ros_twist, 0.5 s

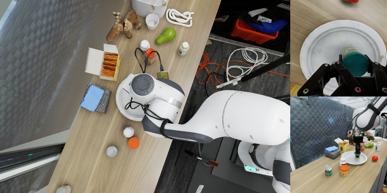R 552 -29 46, -2 0 -100, -51 86 1, 50. Camera 502 80 1040, 6 -12 -99, -93 -38 -1

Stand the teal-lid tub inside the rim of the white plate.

twist: {linear: {x: 0.000, y: 0.000, z: -0.017}, angular: {x: 0.00, y: 0.00, z: 0.00}}
gripper: {position: 0.010}
